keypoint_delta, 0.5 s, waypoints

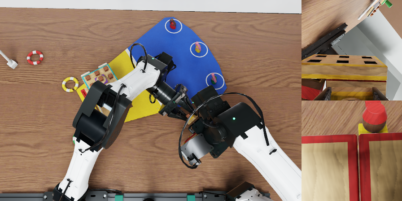R 181 747 165, -4 100 7, -65 -8 75, 63. L 151 779 246, 78 30 -56, 58 -69 44, 30. Camera 893, 3 93 36, 100 -3 0

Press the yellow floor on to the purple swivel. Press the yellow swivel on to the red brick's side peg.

R500500500473497531527503469 L505497496482511484518470511
